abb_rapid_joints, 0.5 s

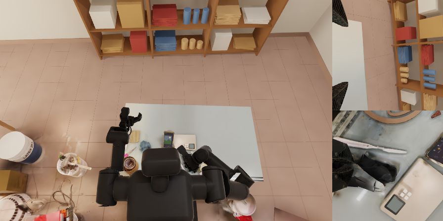R joints -2 -42 36 -122 -88 77 -64, 218 -187 71, 18 -2 -98, 57 -82 13, 9. L joints -10 10 -3 -105 7 53 -6, 597 218 188, 82 -14 -56, -17 -99 1, 95. Camera -89 -36 1516, 46 0 -89, -2 -100 -2
T_ROB_R: MoveAbsJ [-2.0,-42.4,35.9,-122.4,-87.9,77.1,-64.4], vmax, fine, tool0;
T_ROB_R: g_MoveTo 8.8;
T_ROB_L: MoveAbsJ [-10.0,9.9,-2.5,-104.6,7.1,53.0,-6.2], vmax, fine, tool0;
T_ROB_L: g_MoveTo 94.6;

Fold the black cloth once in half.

T_ROB_R: MoveAbsJ [-9.7,-40.5,44.3,-115.4,-95.6,76.4,-72.0], vmax, fine, tool0;
T_ROB_R: g_MoveTo 0.0;
